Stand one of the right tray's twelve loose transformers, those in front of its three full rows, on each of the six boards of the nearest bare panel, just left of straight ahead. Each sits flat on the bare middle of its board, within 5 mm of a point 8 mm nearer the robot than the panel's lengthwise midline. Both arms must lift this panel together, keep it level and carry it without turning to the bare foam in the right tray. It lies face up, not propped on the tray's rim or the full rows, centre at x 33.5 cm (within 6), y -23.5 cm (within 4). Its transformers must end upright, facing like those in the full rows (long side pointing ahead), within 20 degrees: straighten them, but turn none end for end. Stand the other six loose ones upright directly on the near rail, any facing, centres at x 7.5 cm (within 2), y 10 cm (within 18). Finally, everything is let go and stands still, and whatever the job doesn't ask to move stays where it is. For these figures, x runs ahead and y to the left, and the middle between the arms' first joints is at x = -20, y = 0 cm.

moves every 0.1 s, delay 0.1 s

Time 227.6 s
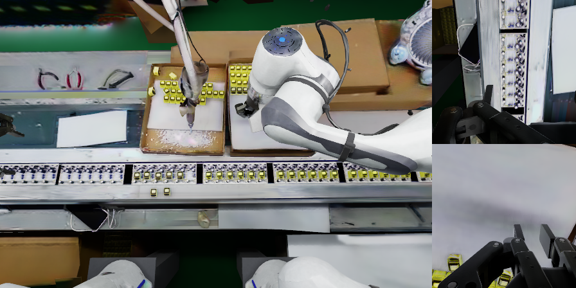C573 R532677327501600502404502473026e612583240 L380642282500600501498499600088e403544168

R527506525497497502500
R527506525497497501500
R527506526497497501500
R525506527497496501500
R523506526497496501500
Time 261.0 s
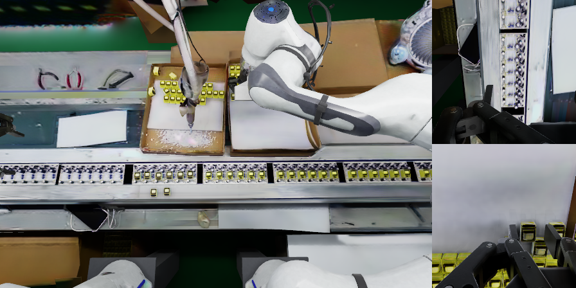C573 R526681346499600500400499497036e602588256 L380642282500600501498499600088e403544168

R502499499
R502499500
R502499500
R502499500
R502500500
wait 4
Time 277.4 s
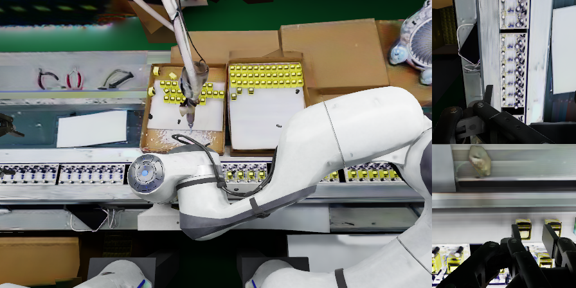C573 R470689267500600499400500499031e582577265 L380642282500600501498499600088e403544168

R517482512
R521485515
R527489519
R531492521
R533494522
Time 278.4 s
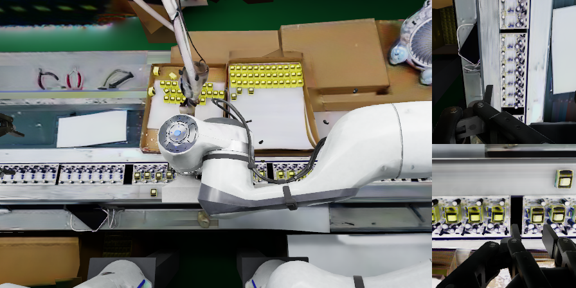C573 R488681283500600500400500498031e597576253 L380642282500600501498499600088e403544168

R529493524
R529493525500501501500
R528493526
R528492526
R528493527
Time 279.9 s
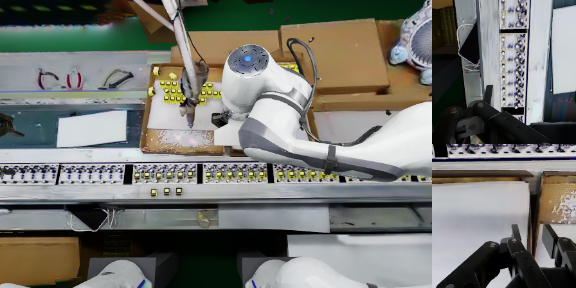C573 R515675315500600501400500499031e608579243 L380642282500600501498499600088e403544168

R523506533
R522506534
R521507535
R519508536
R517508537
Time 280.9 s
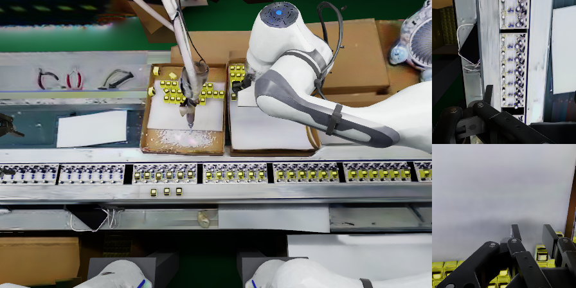C573 R529676341499600501400499500031e606584250 L380642282500600501498499600088e403544168

R506511525499501500500
R506511521
R506511519
R506510516
R505510515
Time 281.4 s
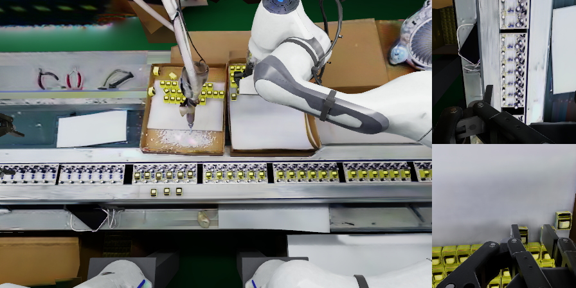C573 R530678349499600501400499501031e603587255 L380642282500600501498499600088e403544168

R505510513
R505511513
R505510511
R504510509
R504510508
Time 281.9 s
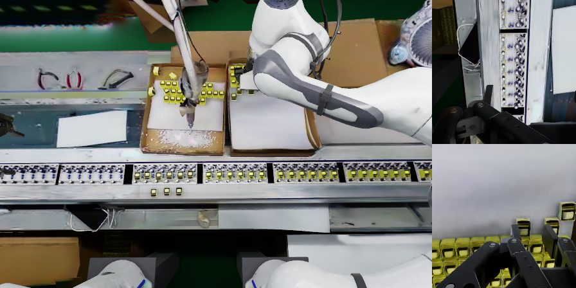C573 R530679352498600500400498502031e601588257 L380642282500600501498499600088e403544168

R504509506
R504509505
R505508504
R505508504
R504507504
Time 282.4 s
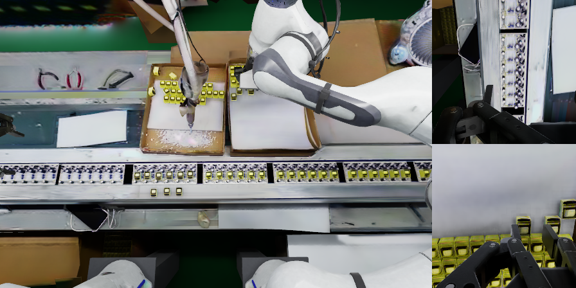C573 R530680353499600500400499502031e601589257 L380642282500600501498499600088e403544168

R502504503
R501502502
hold
hold
hold
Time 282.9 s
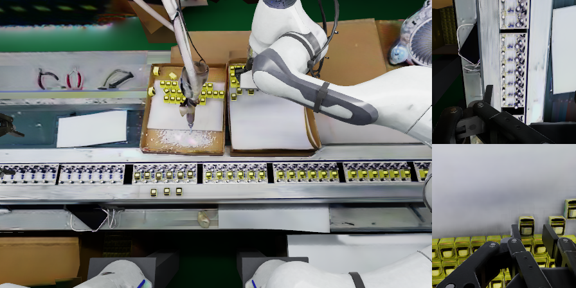C573 R531681354499600499400499501031e600589258 L380642282500600501498499600088e403544168

R501501501
R501503502
R501507502
R501510502501499499500
R500509502
R499510503
R498510503
R498509504
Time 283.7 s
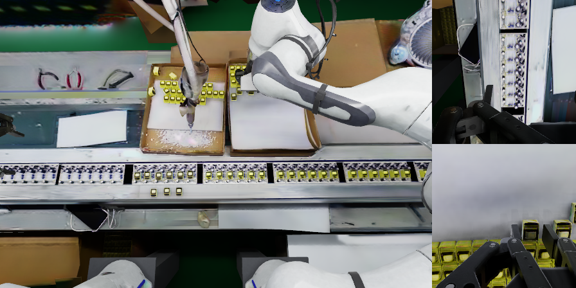C573 R532684353500600499400500501031e600590259 L380642282500600501498499600088e403544168

R498509504
R498508504
R498507504
R498505504
R497503504
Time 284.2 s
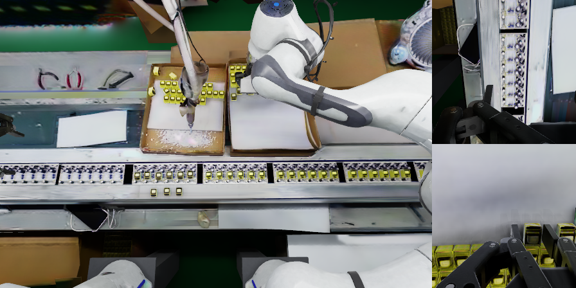C573 R532687353501600499400501500031e600591259 L380642282500600501498499600088e403544168

R497502504
R498501504
R498501503
R499501502
hold
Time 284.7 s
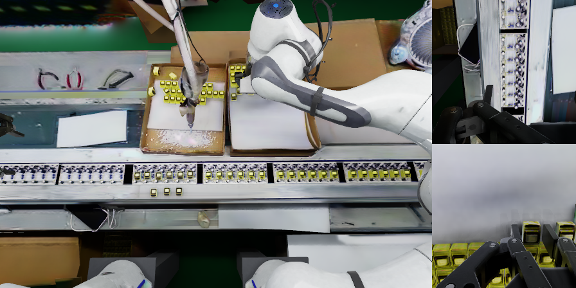C573 R531687354500600500400500500031e600592259 L380642282500600501498499600088e403544168

hold
hold
hold
R500500499500500500469
R500500499500500500469
R500500499500500500472
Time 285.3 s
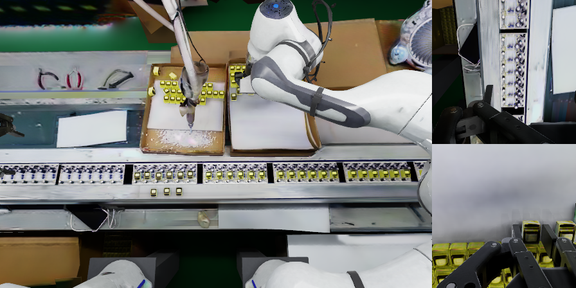C573 R531687354500600500400500500017e600592260 L380642282500600501498499600088e403544168

R500500499500500500483
R500500499500500500483
R500500499500500500483
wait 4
R500498499
R500497499
R500492499
R500488499
R500481499
R501474499
R502471494
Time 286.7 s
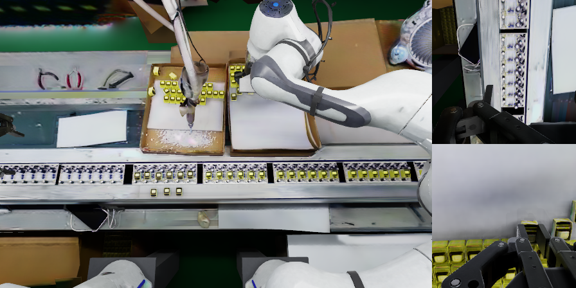C573 R530686355499600501400499500017e600592259 L380642282500600501498499600088e403544168

R503471489
R502474479
R500477470497501499490
R498482459496501499490
R498485451497501498490
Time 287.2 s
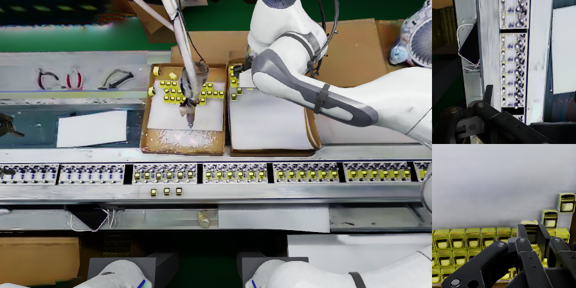C573 R529679354498600503400498499017e601590257 L380642282500600501498499600088e403544168

R497487446497500498490
R497489443497500498490
R495490444497501498490
R493491446498501497490
R490491448498501497490
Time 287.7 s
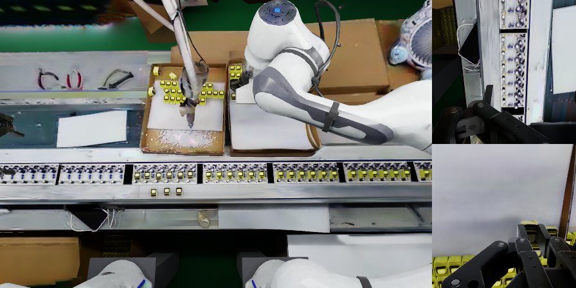C573 R526676340497600501400497499018e606588251 L380642282500600501498499600088e403544168

R488492450498501497490
R486493453
R485494454
R484494455
R484494455
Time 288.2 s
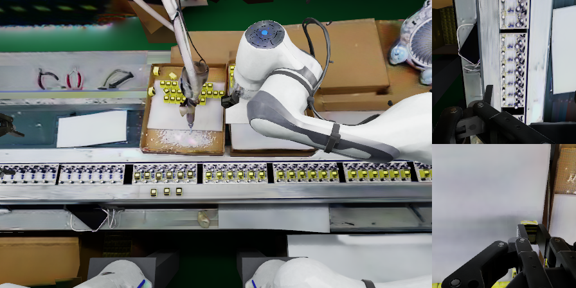C573 R519676326497600501400497499018e608585247 L380642282500600501498499600088e403544168

R484494456
R485495456499501497490
R485495456
R485495457
R486496457
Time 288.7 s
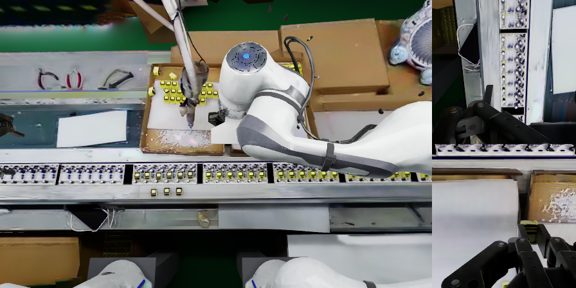C573 R510675313497600500400497498018e609583246 L380642282500600501498499600088e403544168

R486497458500501497490
R486499458500501497490
R486501459500501497490
R487503460500501497490
R486505462500501496490
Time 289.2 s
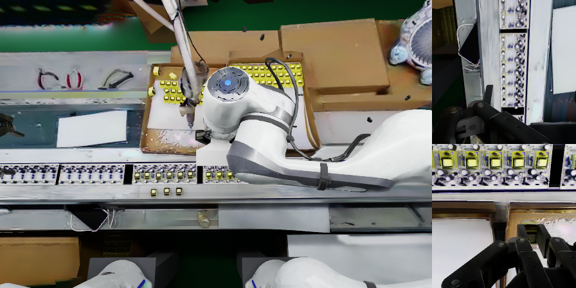C573 R501676299496600500400496498018e608582246 L380642282500600501498499600088e403544168

R485507464500500496490
R484508465501500495490
R483509467502500495490
R483511468502500495490
R483512468502500496490
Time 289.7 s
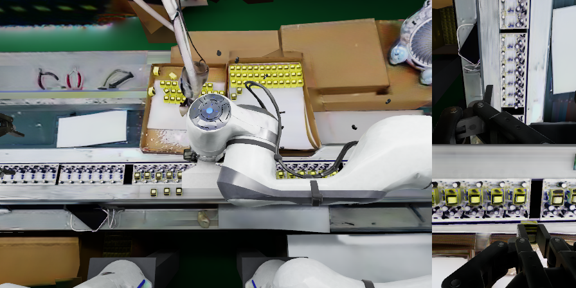C573 R494678287496600498400496498018e606581248 L380642282500600501498499600088e403544168

R484513469502501496490
R484514469502501496490
R484515469502501496490
R486516472502500496490
R488517474502500496490
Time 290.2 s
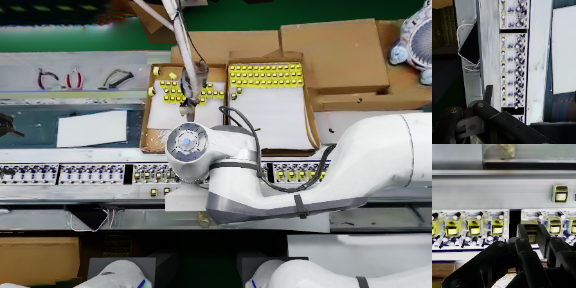C573 R485681275496600498400496498018e600580253 L380642282500600501498499600088e403544168

R492518480502500496490
R496520485502501496490
R501520491502501496490
R504520495502501497490
R506515498502501497490
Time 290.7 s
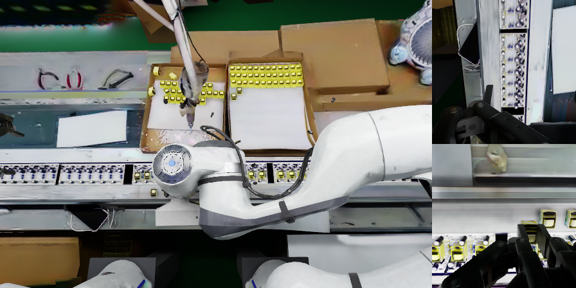C573 R480687268497600498400497497018e595580258 L380642282500600501498499600088e403544168

R507513500502501497490
R507512501502501497490
R506510502502501497490
R506510502502501497490
R505510502502501497490
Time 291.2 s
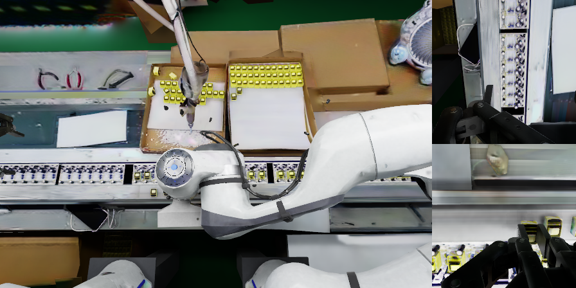C573 R480691267497600498400497497018e594581260 L380642282500600501498499600088e403544168

R505509503503501497490
R505509503503501497490
R505508504502501497490
R505507504502501497490
R505505505502501497490
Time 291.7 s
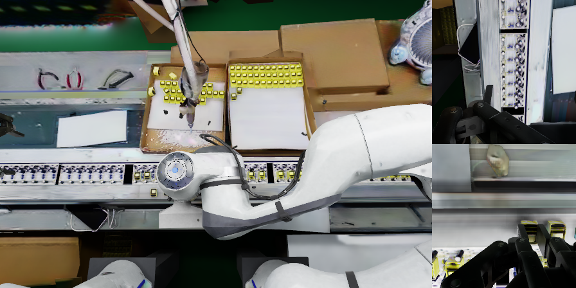C573 R481694267497600498400497497018e593582261 L380642282500600501498499600088e403544168

R505504505502501497490
R504503505502501497490
R504502505503501497490
R504502504503501497490
R505502504502501497490
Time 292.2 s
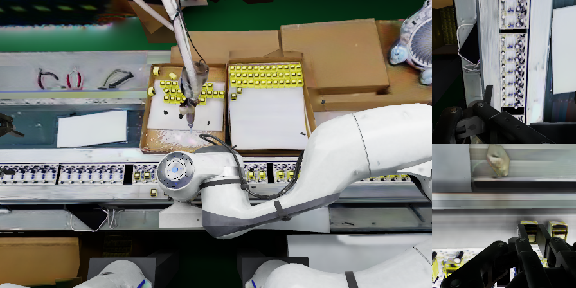C573 R481695267498600498400498497018e592582261 L380642282500600501498499600088e403544168

R505501504
R504500503
R502500501
hold
R500500497
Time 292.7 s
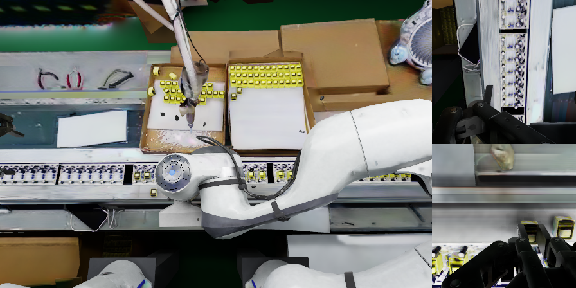C573 R482695269500600501400500498018e590578261 L380642282500600501498499600088e403544168

R499500496
R499500496
R499500496
R499499497
R499499497
R499499498
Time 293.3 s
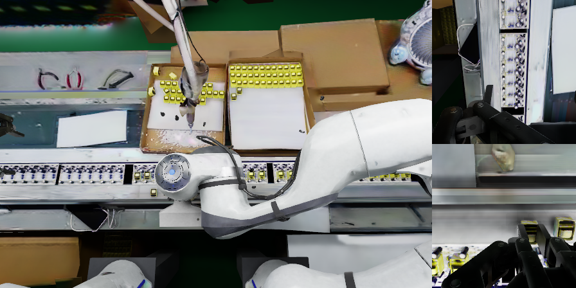C573 R482695268501600500400501498018e589578261 L380642282500600501498499600088e403544168

R499499499
R499499499
hold
R499499499500499501514
R499499499500499501514
R499499499500499501514
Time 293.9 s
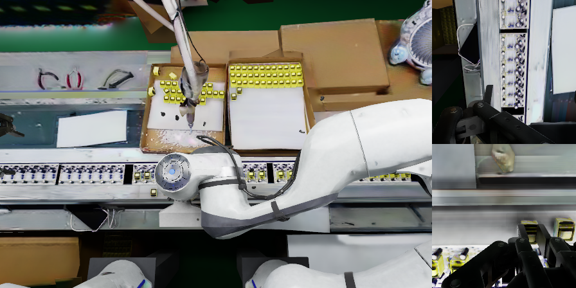C573 R482695268501600500400501498022e589578261 L380642282500600501498499600088e403544168

R499500499500499501505
hold
hold
hold
R502500502
